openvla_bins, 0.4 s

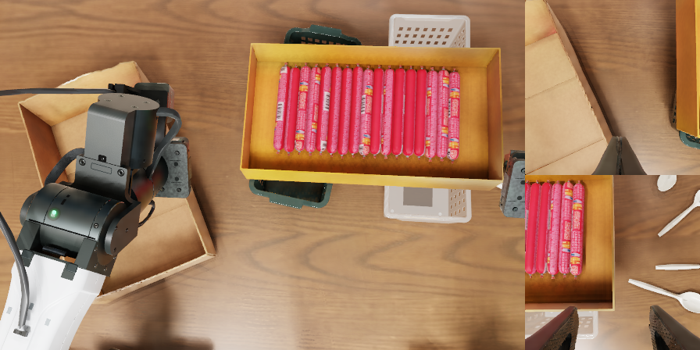R 325 -13 626, 12 -36 93, 99 6 -11, 45. L -127 -34 676, 10 -32 94, 99 3 -10, 0. Camera 875, -9 -21 -97

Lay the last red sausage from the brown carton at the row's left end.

128 128 128 128 128 128 125 120 134 126 130 129 128 0
